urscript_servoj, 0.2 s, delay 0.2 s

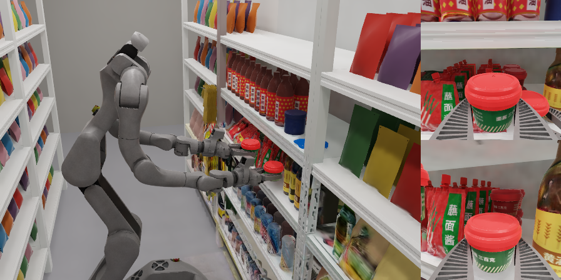R joints -57 -1 -18 -82 -4 7 10, 619 48 64, 86 48 -16, 49 -87 0, 83. L joints 81 9 25 -120 1 6 33, 523 141 145, 98 12 -16, 12 -99 0, 82. Base. Camera 153 -1653 864, 9 93 -34, 100 -10 0
servoj([-0.9975, -0.0096, -0.3154, -1.4229, -0.0616, 0.1166, 0.1802]) # right
rq_move(79) # right
servoj([1.4159, 0.1557, 0.4279, -2.0876, 0.0097, 0.0978, 0.5735]) # left
rq_move(80) # left
set_base([0.000, 0.000, 0.0000])

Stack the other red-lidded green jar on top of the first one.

servoj([-1.0647, -0.0372, -0.3031, -1.5030, -0.0616, 0.1095, 0.1917]) # right
rq_move(128) # right
rq_move(127) # left
set_base([0.000, 0.000, -0.0002])
